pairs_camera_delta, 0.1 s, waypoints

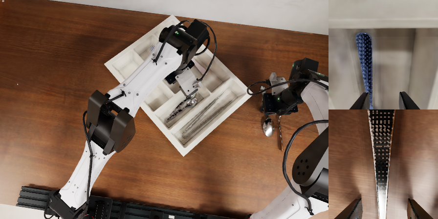R 375 0 763, -1 26 96, 100 -1 1, 37. L 33 -122 735, -4 11 99, -77 63 -10, 26. Camera 747, 0 -27 -96

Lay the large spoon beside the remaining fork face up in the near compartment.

R: position x=-2 y=+7 z=+0 rotation rx=+0.2 ry=+0.1 rz=-0.4 grip=+1 | L: position x=+4 y=-19 z=-32 rotation rx=+4.8 ry=+3.0 rz=-0.8 grip=-1
